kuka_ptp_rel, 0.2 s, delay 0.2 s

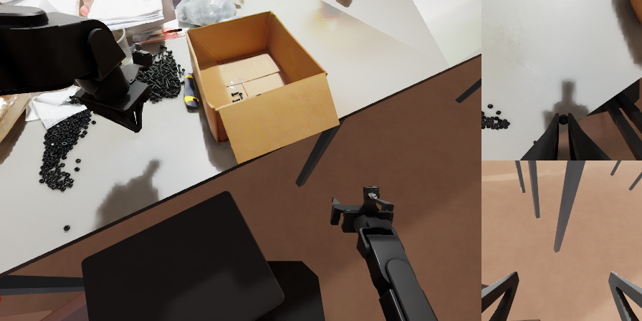R joints 22 9 -4 -95 -2 -1 18, 421 -292 -135, 82 -11 -56, -3 -99 14, 99. L joints 86 -52 -103 115 94 43 -73, 492 240 117, -3 1 -100, -33 -94 0, 9. Torso joints 60. Base. Camera 218 24 455, 50 1 -87, 0 -100 -1

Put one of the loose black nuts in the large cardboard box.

L: PTP_REL {A1 3.20, A2 4.74, A3 -1.13, A4 -2.67, A5 4.02, A6 1.26, A7 1.13}
L: GRIP(0.0)
